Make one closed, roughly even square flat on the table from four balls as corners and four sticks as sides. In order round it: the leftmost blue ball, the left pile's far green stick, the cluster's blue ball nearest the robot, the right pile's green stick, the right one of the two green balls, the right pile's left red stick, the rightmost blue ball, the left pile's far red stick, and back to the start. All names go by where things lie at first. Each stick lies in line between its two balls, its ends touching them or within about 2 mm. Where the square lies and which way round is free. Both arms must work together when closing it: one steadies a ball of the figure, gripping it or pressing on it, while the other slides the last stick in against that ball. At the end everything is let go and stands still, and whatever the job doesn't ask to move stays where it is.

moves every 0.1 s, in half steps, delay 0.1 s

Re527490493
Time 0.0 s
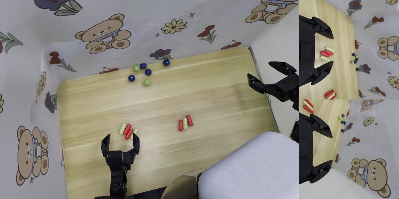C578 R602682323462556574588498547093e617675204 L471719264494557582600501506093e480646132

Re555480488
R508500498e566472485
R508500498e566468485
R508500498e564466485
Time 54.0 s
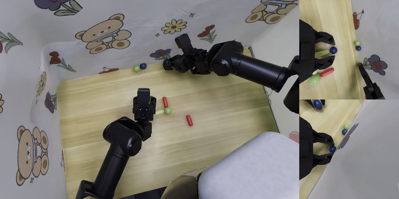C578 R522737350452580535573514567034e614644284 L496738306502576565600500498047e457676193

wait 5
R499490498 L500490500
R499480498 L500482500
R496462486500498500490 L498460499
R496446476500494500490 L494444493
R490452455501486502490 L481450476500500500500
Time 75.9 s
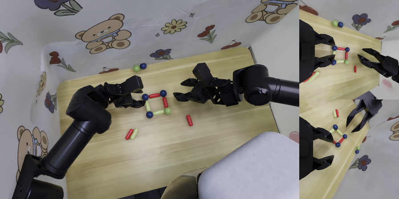C578 R532720311445578529561514578055e643639270 L495720301555582517529500404038e428651214

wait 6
Le515524488
Le531546477
L507500494e542556472
L507498496e547554473
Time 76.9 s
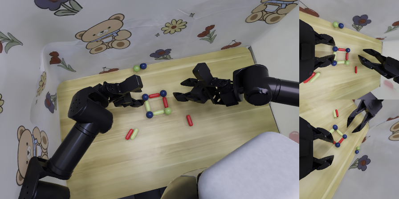C578 R532720311445578529561514578055e643639270 L494720302554583517529501404038e432656212

L508498498e540542479
L506500498
hold
hold
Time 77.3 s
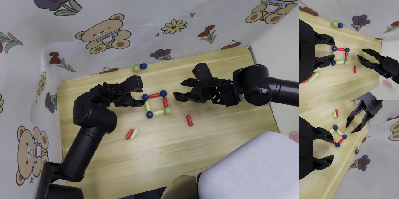C578 R532720311445578529561514578056e643639270 L494720302554582518530501404038e438662210

hold
L501500496
L501500498
hold
hold
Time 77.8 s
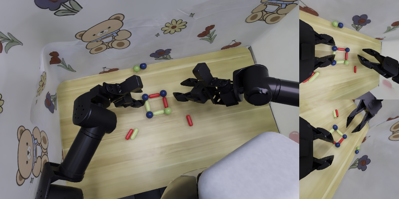C578 R532720311445578529561514578056e643639270 L494720302555582517530501404038e438662210

hold
hold
hold
hold
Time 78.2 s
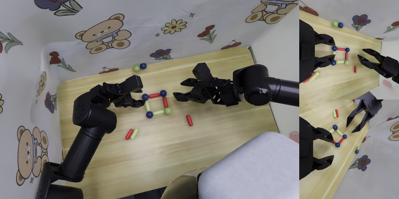C578 R532720311445578529561514578056e643639270 L494720302555582517530501404038e438662210

hold
hold
hold
hold
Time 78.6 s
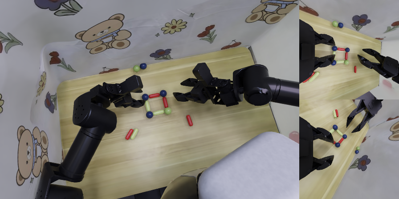C578 R532720311445578529561514578056e643639270 L494720302555582517530501404038e438662210

hold
hold
hold
hold
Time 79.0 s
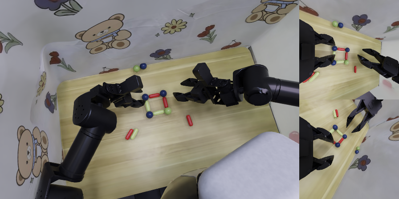C578 R532720311445578529561514578056e643639270 L494720302555582517530501404038e438662210

done
